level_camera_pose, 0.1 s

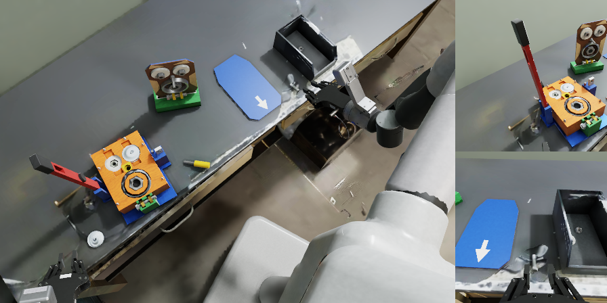R 235 900 492, -57 48 67, 76 -1 65, 24. L -325 761 25, -22 47 86, 97 17 16, 18. Camera 965, 0 95 32, 100 0 0
R559725373443548567576499565024 L419690256478547586597517516018

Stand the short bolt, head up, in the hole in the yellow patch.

R559728370442547567576500565025 L412684252481550585598504519018
